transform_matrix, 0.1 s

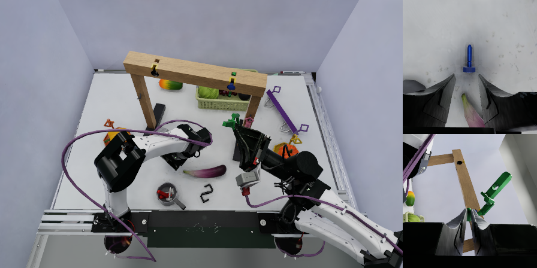R 182 -83 369, 42 87 26, -8 -25 97, 9. L 236 120 38, 30 47 -83, 83 -56 -2, 40. Camera -172 21 944, 51 -1 -86, 0 -100 1
right matrix: -0.906 -0.077 0.416 0.182 0.421 -0.247 0.873 -0.083 0.035 0.966 0.256 0.369; gripper: 0.009
left matrix: 0.475 0.828 0.299 0.236 0.684 -0.561 0.465 0.120 0.553 -0.016 -0.833 0.038; gripper: 0.040

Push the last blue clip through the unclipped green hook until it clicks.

right matrix: -0.906 -0.077 0.416 0.181 0.422 -0.246 0.873 -0.083 0.035 0.966 0.256 0.369; gripper: 0.000
left matrix: 0.487 0.815 0.313 0.242 0.681 -0.579 0.449 0.120 0.547 -0.005 -0.837 0.030
